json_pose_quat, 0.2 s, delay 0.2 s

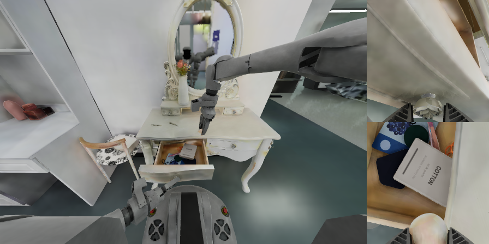R 409 -87 68, 1 10 -100, 98 20 3, 37. L 183 73 -98, 67 -65 -36, -1 -50 87, 32. Base. Camera -119 27 478, 84 0 -55, 0 -100 -1
{"right": {"position": [0.409, -0.087, 0.068], "rotation": [0.025, -0.630, -0.775, -0.041], "gripper": 0.037}, "left": {"position": [0.183, 0.073, -0.098], "rotation": [0.469, 0.807, 0.175, 0.314], "gripper": 0.032}, "base": [0.000, 0.000, 0.000]}

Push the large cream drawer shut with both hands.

{"right": {"position": [0.490, -0.137, 0.078], "rotation": [0.006, -0.686, -0.723, -0.081], "gripper": 0.033}, "left": {"rotation": [0.469, 0.807, 0.174, 0.313], "gripper": 0.028}, "base": [0.000, 0.000, 0.001]}
